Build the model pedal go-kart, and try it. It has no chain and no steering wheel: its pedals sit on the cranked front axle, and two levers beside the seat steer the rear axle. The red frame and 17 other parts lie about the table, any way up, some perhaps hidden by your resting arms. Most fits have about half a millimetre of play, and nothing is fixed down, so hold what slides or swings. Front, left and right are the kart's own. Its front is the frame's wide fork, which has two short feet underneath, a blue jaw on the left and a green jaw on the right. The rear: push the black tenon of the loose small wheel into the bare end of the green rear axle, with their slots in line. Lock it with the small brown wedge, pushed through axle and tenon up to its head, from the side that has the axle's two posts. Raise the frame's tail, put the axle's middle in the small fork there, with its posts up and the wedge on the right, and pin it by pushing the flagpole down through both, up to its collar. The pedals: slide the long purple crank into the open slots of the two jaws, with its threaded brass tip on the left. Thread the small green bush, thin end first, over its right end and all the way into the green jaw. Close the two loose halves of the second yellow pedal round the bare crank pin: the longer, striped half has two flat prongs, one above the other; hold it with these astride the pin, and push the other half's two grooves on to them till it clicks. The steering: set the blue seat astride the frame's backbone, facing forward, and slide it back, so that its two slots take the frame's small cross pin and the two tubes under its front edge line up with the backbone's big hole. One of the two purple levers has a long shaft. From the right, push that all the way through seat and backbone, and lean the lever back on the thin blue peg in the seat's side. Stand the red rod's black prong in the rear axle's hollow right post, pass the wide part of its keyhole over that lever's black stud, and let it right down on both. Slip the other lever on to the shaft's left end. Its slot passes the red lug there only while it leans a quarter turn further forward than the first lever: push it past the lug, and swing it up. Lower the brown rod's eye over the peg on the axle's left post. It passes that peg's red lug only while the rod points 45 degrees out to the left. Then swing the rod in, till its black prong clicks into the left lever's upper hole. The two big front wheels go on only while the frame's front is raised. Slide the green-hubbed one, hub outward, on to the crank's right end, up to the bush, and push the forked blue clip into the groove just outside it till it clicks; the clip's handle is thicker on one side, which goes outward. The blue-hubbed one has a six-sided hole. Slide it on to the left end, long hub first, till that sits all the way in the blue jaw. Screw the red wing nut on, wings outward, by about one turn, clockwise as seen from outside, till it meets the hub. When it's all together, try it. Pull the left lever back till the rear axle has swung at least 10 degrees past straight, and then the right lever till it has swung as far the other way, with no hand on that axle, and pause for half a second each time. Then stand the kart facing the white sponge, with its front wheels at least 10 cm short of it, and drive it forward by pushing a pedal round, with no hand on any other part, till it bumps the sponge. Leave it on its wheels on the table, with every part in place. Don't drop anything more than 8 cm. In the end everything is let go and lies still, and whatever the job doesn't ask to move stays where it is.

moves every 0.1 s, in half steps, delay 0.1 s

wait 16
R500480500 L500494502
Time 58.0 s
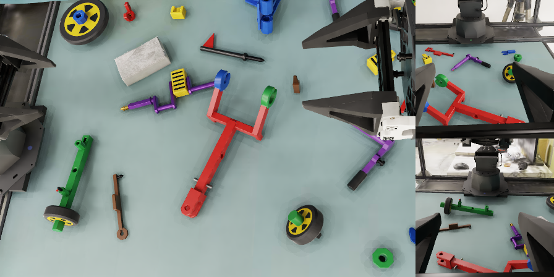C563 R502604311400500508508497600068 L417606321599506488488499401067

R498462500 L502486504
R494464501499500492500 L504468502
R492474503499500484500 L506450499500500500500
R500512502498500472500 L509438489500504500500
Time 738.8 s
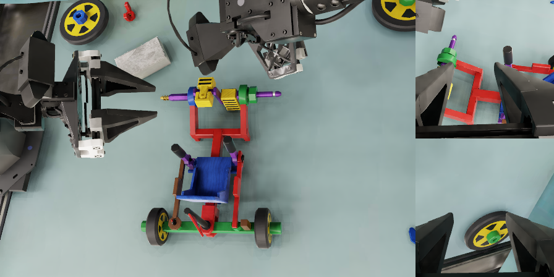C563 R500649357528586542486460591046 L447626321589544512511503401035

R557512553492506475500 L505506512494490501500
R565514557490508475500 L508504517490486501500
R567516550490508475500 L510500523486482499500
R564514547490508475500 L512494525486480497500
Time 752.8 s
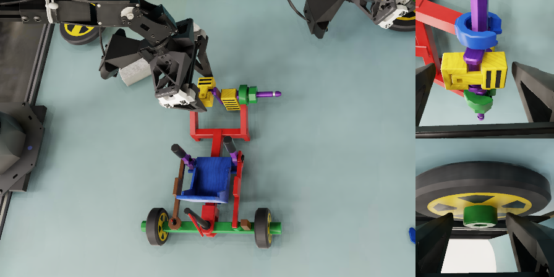C563 R550671381569572512483500599046 L459658340525595483511515598067

R500500498500498500469 L498502500498500502472
R500500500500500500469 L500500500498500500472
R498500500500500500482 L500500500500500500483
R498500500500500502487 L500500500500500500489
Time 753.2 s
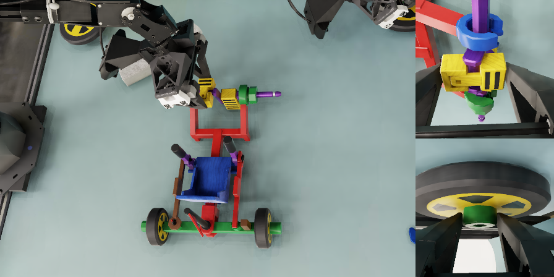C563 R550671381569572512483500598029 L459659340524595482511516598050

R498500500500500502487 L500500500500500500489
R498500500500500502487 L500500502500500500489
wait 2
L500494502
L500488502
L502484500
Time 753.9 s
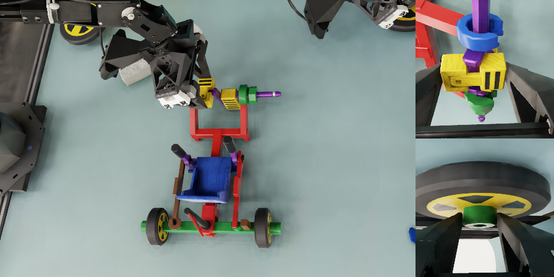C563 R550671381569572512483500598029 L459659340524595482511516598050

L504478502
L506474501
L508470501
L510470503
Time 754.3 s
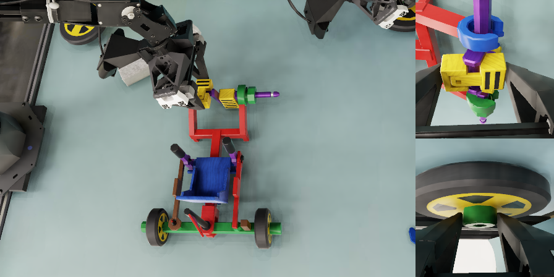C563 R550671381569572512483500598029 L458659339521596481511517598050

L512472503501500494490
L512474503501500494490
L512474503501500494490
L512472503501500492490
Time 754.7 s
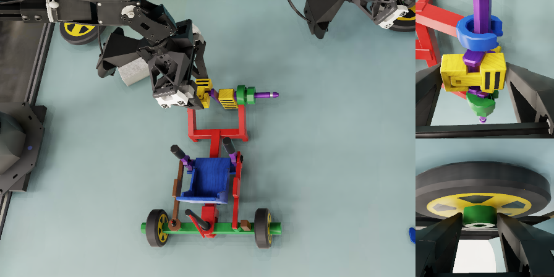C563 R550671381568572512483500598029 L457658339521596481511517598050

L512474503501498494490
L512474505501498494490
L512474503501500494490
L512474503501500492490
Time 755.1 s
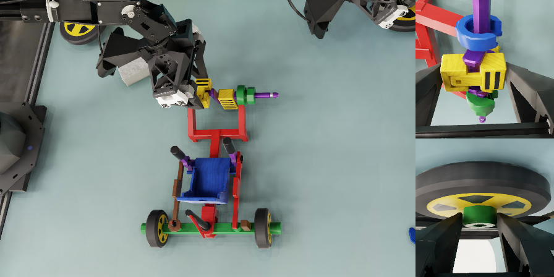C563 R550671381568572512483500598029 L457658339521596481511517598050

L512476503501500492490
L510476503501500494490
L510476501501500494490
L510476503501500494490
L512476503501500494490
L512476503501500494490
L512474503501500492490
L510476503501500492490
L510480503501498494490
L510480501501500494490
L508480501501500494490
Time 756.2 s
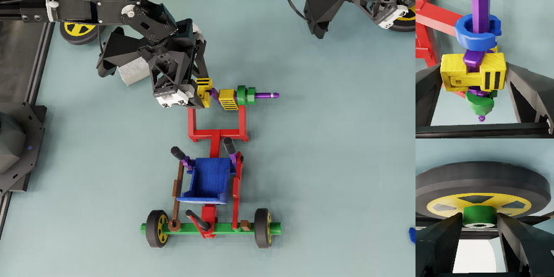C563 R550671381568572512483500598029 L458658340521596482511516598050

L508480501501500494490
L508480501
L508480501
L508480501
L508480501
L508480501
L508480501
L506480501
L506484501
L504490502
L504492502
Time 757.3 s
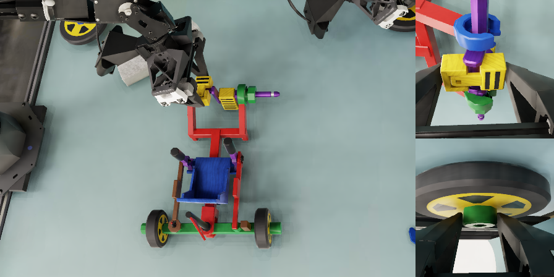C563 R550671381568572512483500598029 L458657340523596482511516598050

L504492502
L504492502
L504494502
L504494502
L504494502
L504494502
L504494502
L502496500
hold
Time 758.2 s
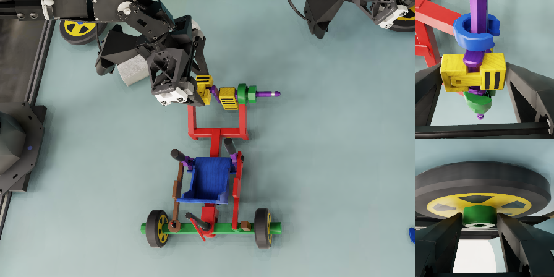C563 R550671381568572512483500598029 L459656340523596482511516598050

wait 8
L500496500
L498494500
L498494500
L500494500
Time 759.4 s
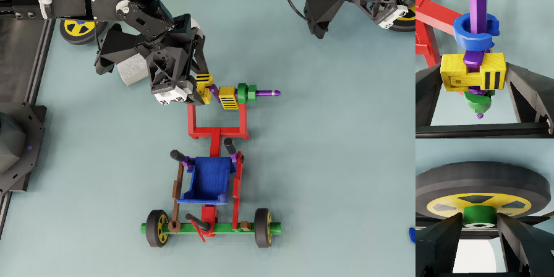C563 R550671381568572512483499598029 L459655340524595482512515598050

hold
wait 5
R500480500
R500460502 L498500500
R497444492499504506490 L498498498
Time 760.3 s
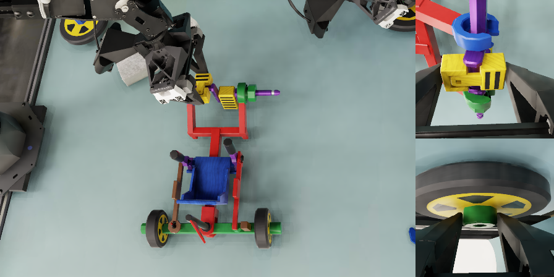C563 R550669380568572512483500599029 L459654340524595482512515598050

R493436485497508514490 L498496498
R488446475494516525490 L498496498
R483458469491520533490 L500496498
R477468468489520537490 L500496498
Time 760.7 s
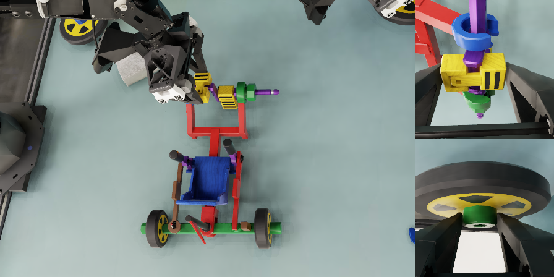C563 R549660376561579506488502599029 L458654340524595482511515598050

R473472468491520539490 L500496496
R469474467491518539490 L502496498
R467476465489518541490
R464484457485516539490
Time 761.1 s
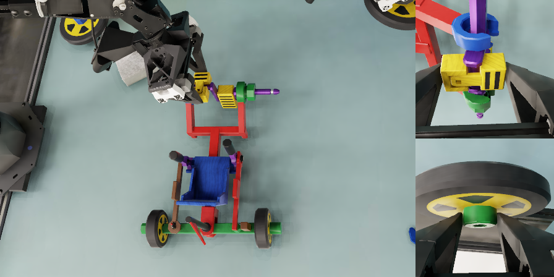C563 R544655370542591495498506600029 L459653340524595482511515598050

R466492451481516538490
R463500447477514536490
R463506445473514534490
R461510441471514533490
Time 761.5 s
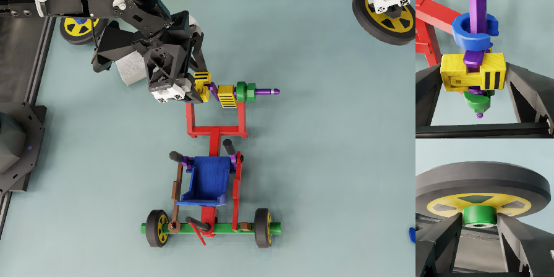C563 R538653362519596482503518598029 L459653340524595482511515598050

R461510441469514533490
R459512441469512533490
R459512441467512531490
R459512441466514529490
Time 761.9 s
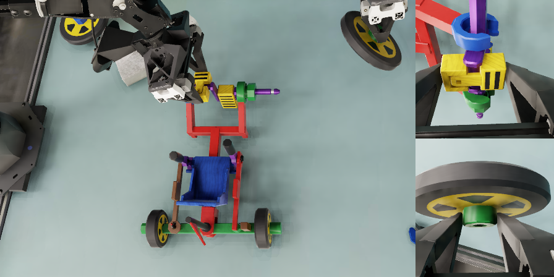C563 R531654352499593464504536593029 L459653340524595482512515598050

R459512443464516529490
R461514445464518527490
R461514447464518527490
R462512451464518527490
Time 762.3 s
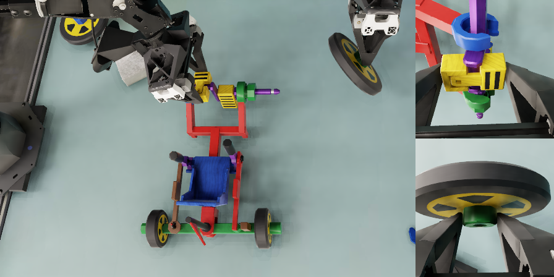C563 R524655342480583448503553584029 L459653340524595482512515598050

R460510455464520527490
R460508459464522525490
R461504463464524525490
R461502469466528525490
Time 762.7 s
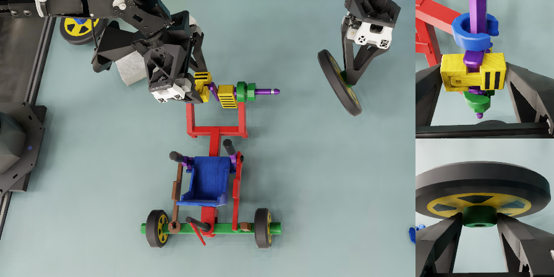C563 R518656335461567437502569573029 L459653340524595482512515598050

R462500477468530525490
R463498485470532525490
R463498489472532524490
R466500497474534522490
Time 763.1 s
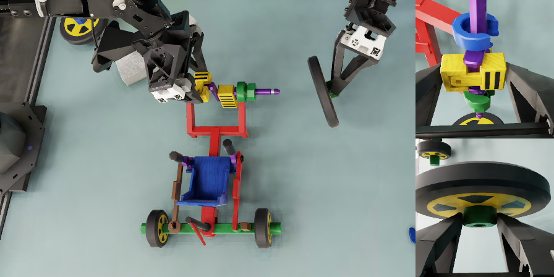C563 R511656332442549435501580560029 L459653340524595482512515598050

R468500503476534520490
R470502507479530516490
R473506508485524511490
R478508506487518507490
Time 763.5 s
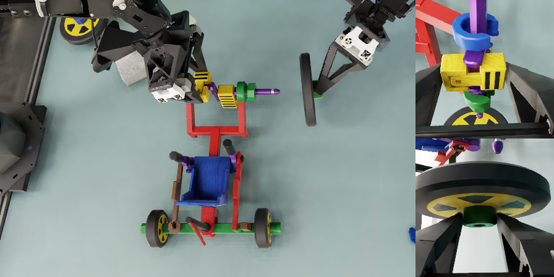C563 R505656333426535442501586551029 L459653340524595482512515598050

R482508502490510505490
R484510497494506503490
R484510495
R481510494
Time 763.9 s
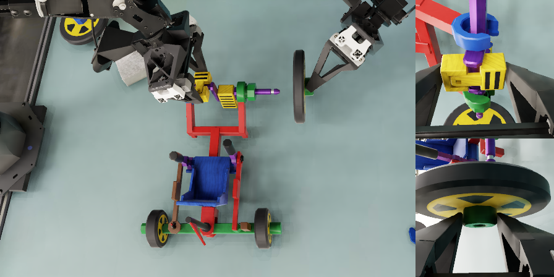C563 R503656334421531447503588548029 L459653340524595482512515598050

R483510493
R488506497
R492504499
R494504501
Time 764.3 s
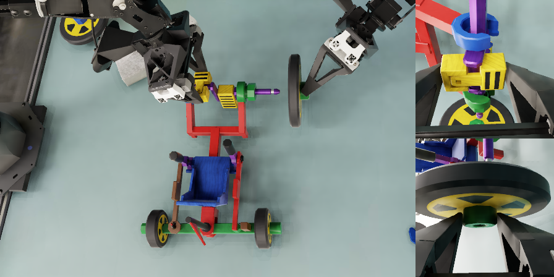C563 R501657333422531446503588547029 L459653340524595482512515598050

R494504501
R494502501
R496504498
R496504498
R496502498
R496504498
R496502498
R496504498
R496504498
R496504498
R492504501
R488506501
R486506503500502500490
R486504503
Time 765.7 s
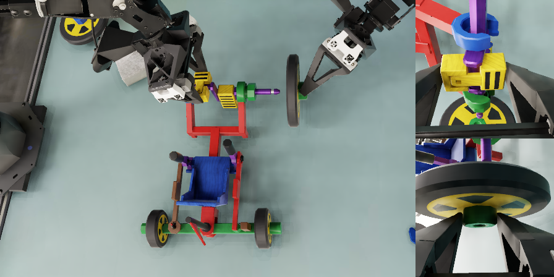C563 R500658334421531447503588547029 L459653340524595482512515598050

R486504503
R486506503500502502490
R490504503
R494504503
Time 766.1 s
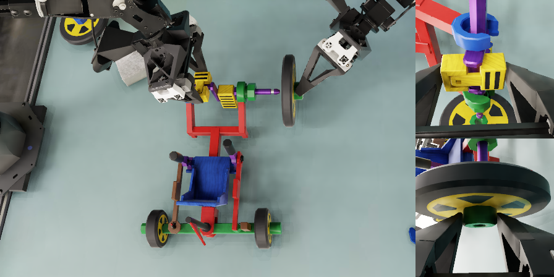C563 R498658334421531448504588547029 L459653340524595482512515598050

R496502500
R496502500
R496502500
R496502500
R496502500
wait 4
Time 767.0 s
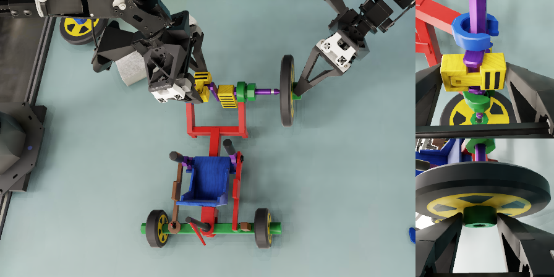C563 R498659334420531448504588547029 L459653340524595482512515598050

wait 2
R496498500
R494498501
R494498501
R494500501
R494500501
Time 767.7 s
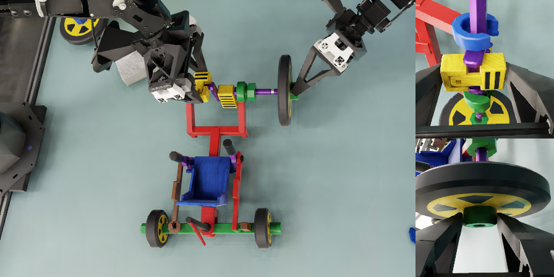C563 R497659334420531448503588548029 L459653340524595482512515598050

R494500501
R494500501
R494500501
R490500501
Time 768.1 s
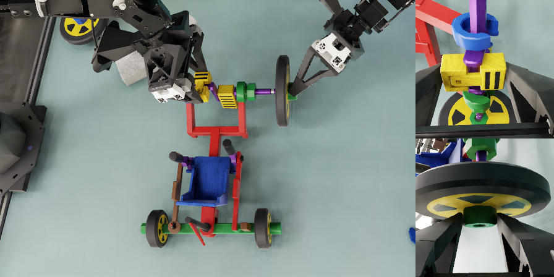C563 R496659334420531448503588548029 L459653340524595482512515598050

R486500503
R486500501
R492498501
R496498502
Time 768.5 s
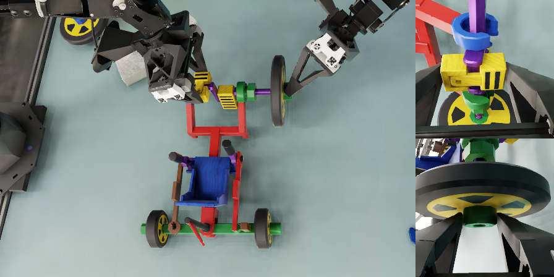C563 R494659335420531448503588548029 L459653340524595482512515598050

hold
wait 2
R494500501
R488500501
R484498501
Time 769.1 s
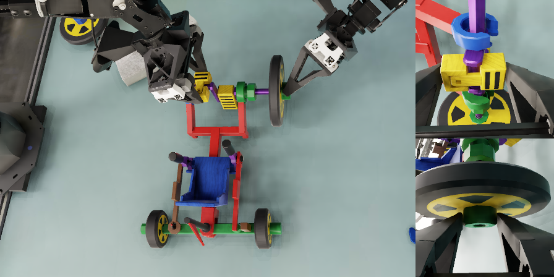C563 R493658335420531448503588547029 L459653340524595482512515598050

R482498502
R482498502500500498490
R482498502
R482498504
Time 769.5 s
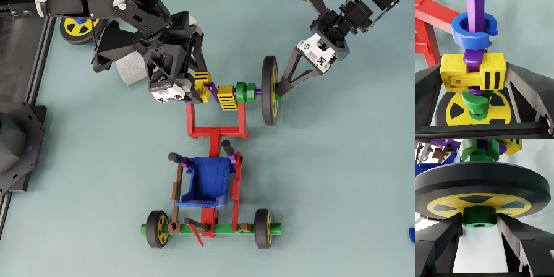C563 R490658335421531448504588547029 L459653339524595482512515598050

R482498502
R482498504
R482496504
R482496504500502498490
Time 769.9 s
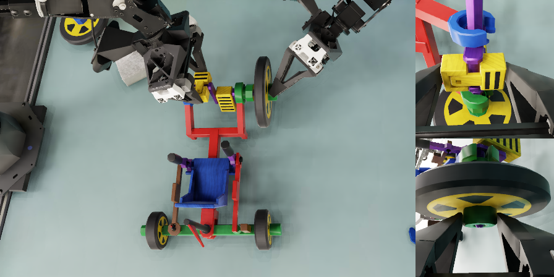C563 R488658335421531448504588547029 L459653339524595482512515598050

R480496504
R486496503
R494496503
R496498502
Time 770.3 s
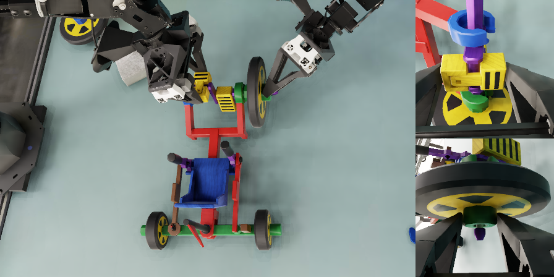C563 R485658335421532448505588547029 L459653339524595482512515598050

R496496502
R498498502
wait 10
R498498500498500500490
R496498498496498500490
R494498499492500499490
R494498499492500499490
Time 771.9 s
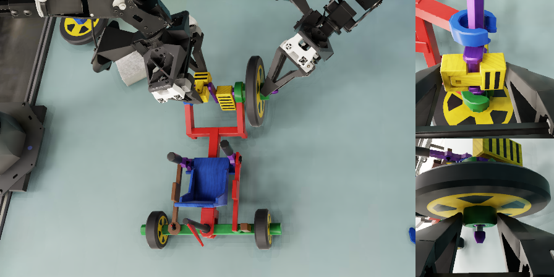C563 R484658336421532448506589545029 L459653339524595482512515598050

R494496497492498501490
R494496497492498501490
R494496497494498501490
R494496499
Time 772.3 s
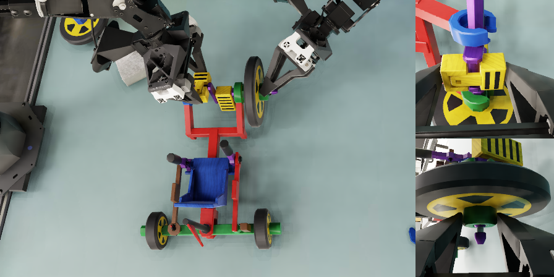C563 R484658336421530446506591542029 L458653339523596482512516598050

R494496499
R496496498
R496496498
R494496499
R494496499
R496496498
R494496499
R496496498
R494496499
R494496499
R494496499
R494496499
R494496499
R494496499
R494496499498500502514
R494496499498500502511
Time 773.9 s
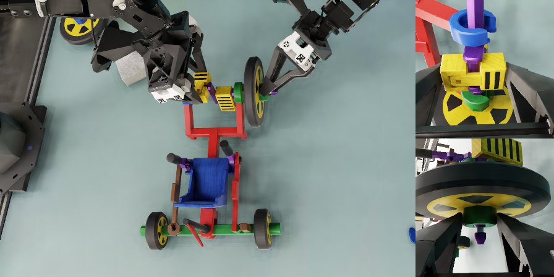C563 R484658336421530446506591541030 L458653339524596482512515598050

R502494500500500500507
R512496501 L496500498
R514496505 L494502499
R517492507 L496500498
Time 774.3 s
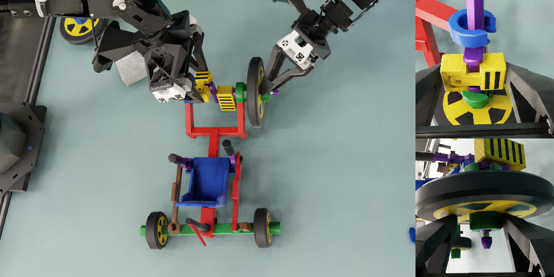C563 R484657336421529445506591541039 L459653340525595483511515598050

R521490514 L496500498
R523488514 L496500496
R521490514 L496500498
R517492509 L496500498
